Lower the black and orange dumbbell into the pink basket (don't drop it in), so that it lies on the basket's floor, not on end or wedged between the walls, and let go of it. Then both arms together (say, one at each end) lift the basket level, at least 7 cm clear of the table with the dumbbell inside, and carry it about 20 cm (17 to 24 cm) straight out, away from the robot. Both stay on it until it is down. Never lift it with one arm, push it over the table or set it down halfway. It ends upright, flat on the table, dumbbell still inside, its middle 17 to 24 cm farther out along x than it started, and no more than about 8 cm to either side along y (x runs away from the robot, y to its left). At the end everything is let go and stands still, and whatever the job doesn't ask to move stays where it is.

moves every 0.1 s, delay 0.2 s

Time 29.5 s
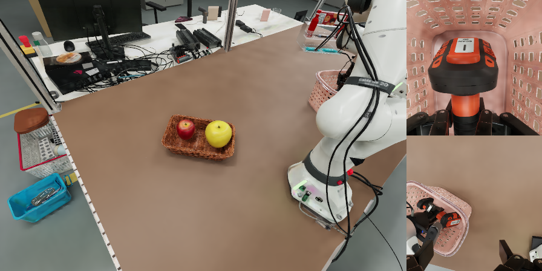C548 R736577508483594472576531558088e856509474 L697649460500600498516498401034e623518393

L502515502
L502513502
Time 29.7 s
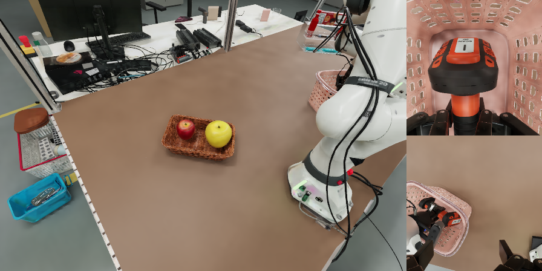C548 R736577508483594472576531558088e856509474 L697651460500600498516498401034e624519394

L502512502
L503512502
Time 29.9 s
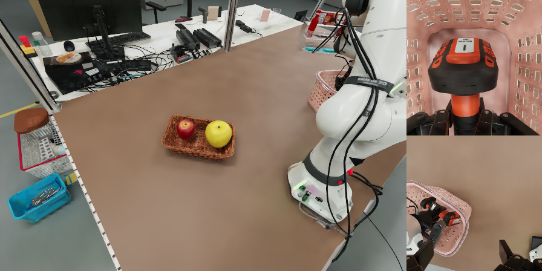C548 R736577508483594472576531558088e856509474 L697653460500600498516498401034e624520395

L503512502
L503509502
